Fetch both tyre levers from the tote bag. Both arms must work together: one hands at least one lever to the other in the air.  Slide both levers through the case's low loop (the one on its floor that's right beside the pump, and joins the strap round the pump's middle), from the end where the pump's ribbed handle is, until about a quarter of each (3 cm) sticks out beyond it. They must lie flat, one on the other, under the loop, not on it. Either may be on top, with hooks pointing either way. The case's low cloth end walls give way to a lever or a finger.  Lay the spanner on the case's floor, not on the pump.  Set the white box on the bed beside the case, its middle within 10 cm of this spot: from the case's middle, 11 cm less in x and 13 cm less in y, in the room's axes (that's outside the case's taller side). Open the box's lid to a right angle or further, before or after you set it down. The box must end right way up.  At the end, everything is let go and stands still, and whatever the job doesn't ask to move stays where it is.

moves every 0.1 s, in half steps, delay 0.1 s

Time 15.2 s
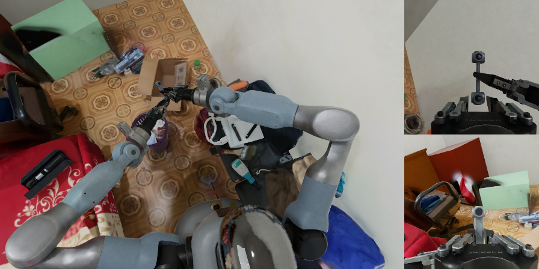C570 R455698376417541539552530580016e595636310 L463703371543518588571432479024e394649232

L499498502500500500477
L500498500500500500477
L500498500500500500477
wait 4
R501500498502500501520
R500500500502500501520
R501502498500500500518
R501500503500500500506
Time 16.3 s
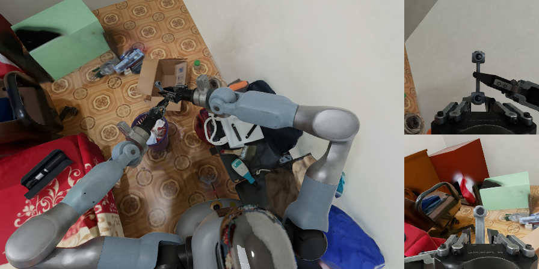C570 R455698375417540539552530580034e596636310 L463703371543518588571432479024e394649232

hold
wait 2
R512496495
R524490489
R540504479498500493500
R550524474493500487500
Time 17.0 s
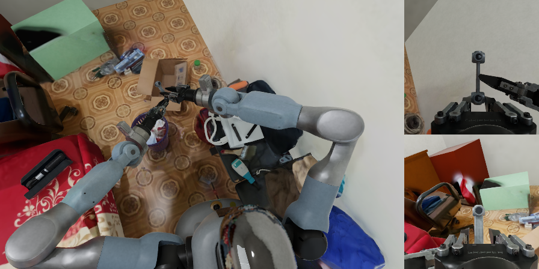C570 R460697374418541538552530580034e599635309 L463703371543518588571432479024e394649231

R548546475493500483500 L491502495499502504490e492516485
R542558480493500483500 L481506488496504505490e490518472
R541568483491502481500 L468500490496502505490
R532554491492502485500 L473490498
R524538489495500490500 L471502487496506507490
